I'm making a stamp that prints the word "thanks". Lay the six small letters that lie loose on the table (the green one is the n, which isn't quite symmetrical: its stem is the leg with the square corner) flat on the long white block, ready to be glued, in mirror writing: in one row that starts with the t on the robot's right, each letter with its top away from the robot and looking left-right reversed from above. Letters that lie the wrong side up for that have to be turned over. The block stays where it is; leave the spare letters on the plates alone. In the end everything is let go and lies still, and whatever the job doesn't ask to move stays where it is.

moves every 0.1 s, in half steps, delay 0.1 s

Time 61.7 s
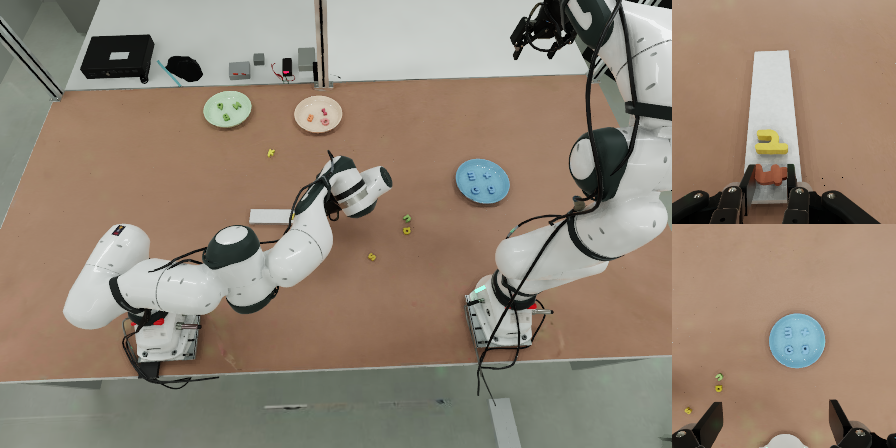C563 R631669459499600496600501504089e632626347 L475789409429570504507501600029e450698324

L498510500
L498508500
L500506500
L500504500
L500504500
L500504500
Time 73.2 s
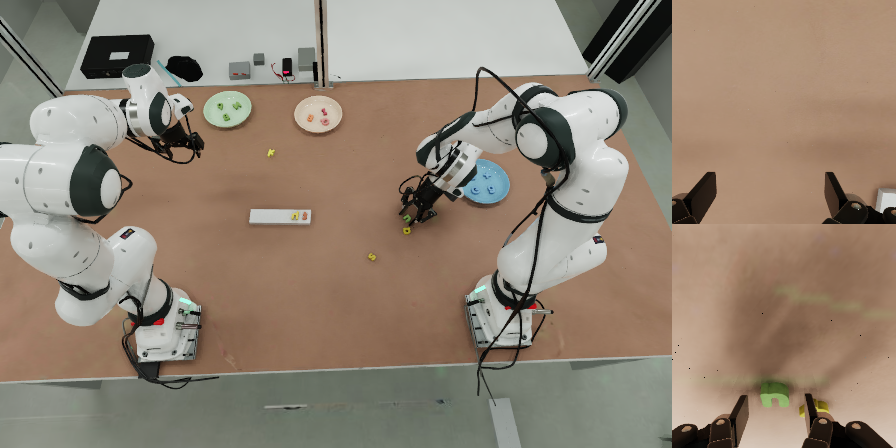C563 R565795407453582467557500418049e617638376 L377754443500600500600500505089e382628339

R504498502500500500460
R504498500500500500472
R504498500500500500479
R504498500500500500479
R504498498500500500479
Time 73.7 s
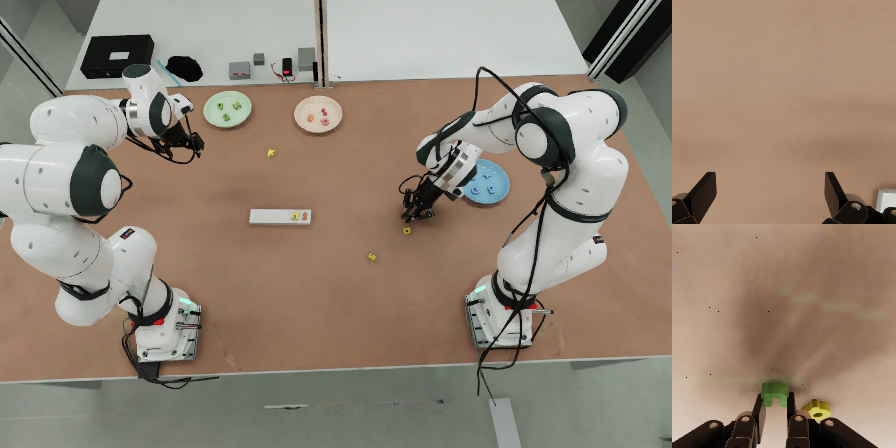C563 R565795407452582467557500418022e617638376 L377754444500600500600500505089e382628339

R502498498
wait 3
R502490498
R502480498
R502462498
R500446498
R498424496
R496410492
R496406488500494496490
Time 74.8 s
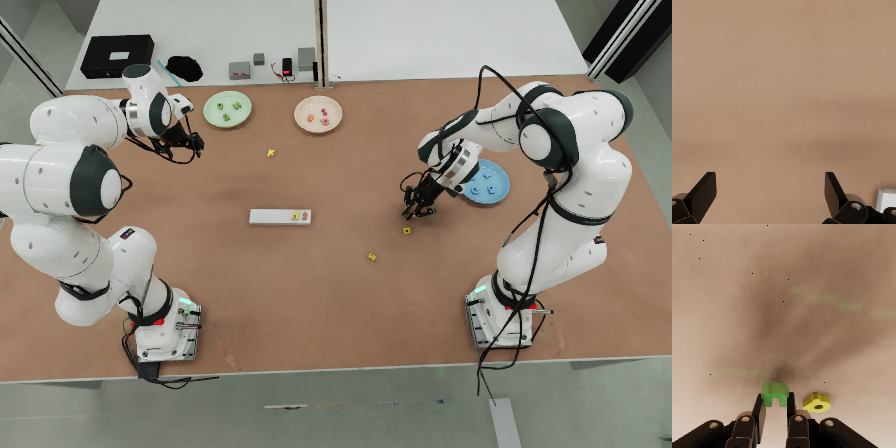C563 R566791409453582467558501419022e618636373 L377754444500600500600500505089e382628339

R499408484502486494490
R495418484506474490490
R491430484508464488490
R485446483511456486490
R477456485510454488490
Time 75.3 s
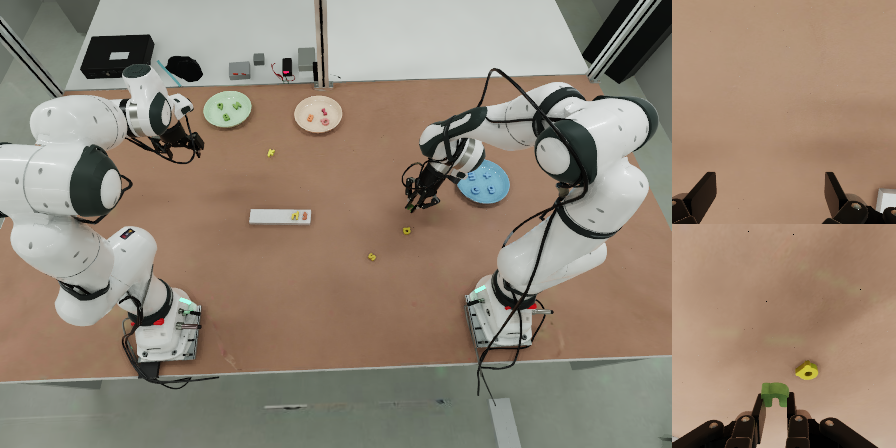C563 R567779409462585464570501429022e620631363 L377754444500600500600500505089e382628339

R472468489512452489490
R472478491512452491490
R472482493514452491490
R472484493514450493490
R472486493514450495490
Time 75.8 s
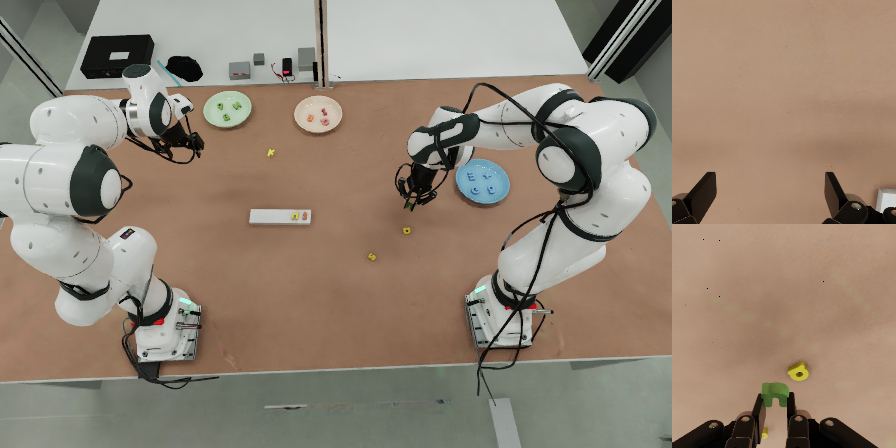C563 R565776408482591463590500455022e619630360 L377754444500600500600500505089e382628339

R472488495514448495490
R474490495516446497490
R472492497516446499490
R472492497518446501490
R472494499518446503490
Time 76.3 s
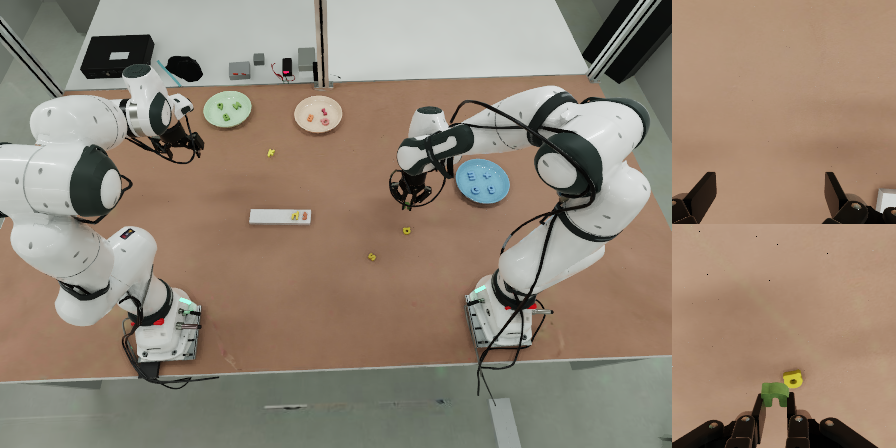C563 R563776408497595469599499488022e617630359 L377754444500600500600500505089e382628339

R472494499520446503490
R472492499520446505490
R472492499520448505490
R474492495520446507490
R478492493520446507490
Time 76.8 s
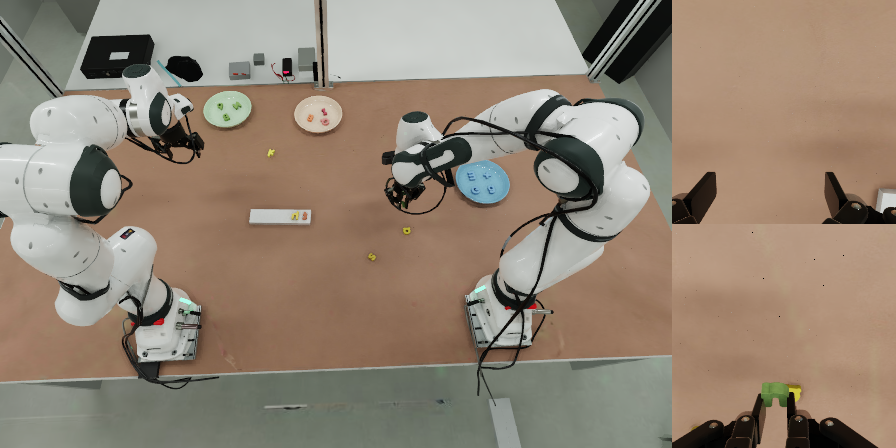C563 R560776409505598480598500522022e615630358 L377754444500600500600500505089e382628339

R482490491520446509490
R484488489520446511490
R484486489520446511490
R486484489519446513490
R486484489519446513490
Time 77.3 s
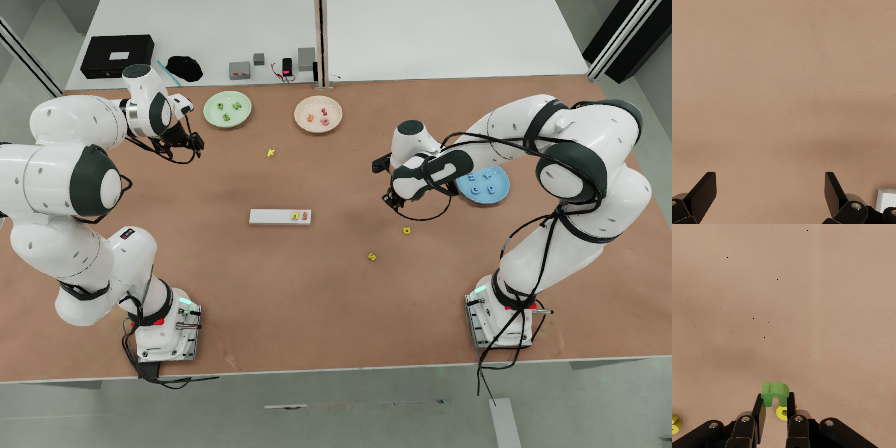C563 R556777409505599491584501554022e615630356 L377754444500600500600500505089e382628339

R486482489519446515490
R486482489519446515490
R486482489517448515490
R484484489515448517490
R485484487513448517490
